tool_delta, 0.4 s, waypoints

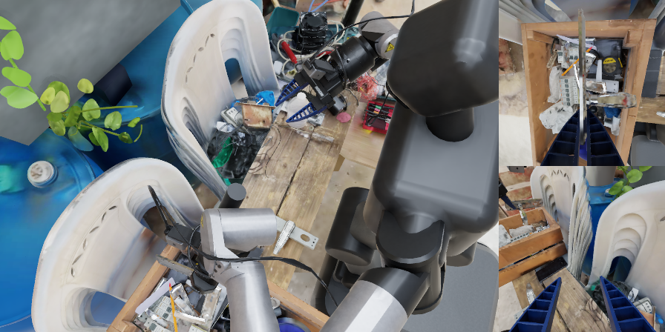R 91 956 545, -78 43 -44, -47 6 88, 51. L -97 987 141, -28 95 -16, 43 27 86, 7. Camera 1295, 0 92 38, 100 0 0

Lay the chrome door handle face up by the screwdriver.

R530405579523511491499 L497579468445513500493
